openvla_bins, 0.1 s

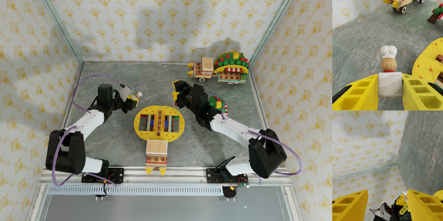R 41 -106 879, -55 -57 61, 3 72 70, 53. L -166 -59 956, 64 -24 73, 69 60 -41, 27. Camera 954, 1 -49 -87

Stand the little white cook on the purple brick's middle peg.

128 128 128 128 128 128 144 132 125 127 138 131 137 0
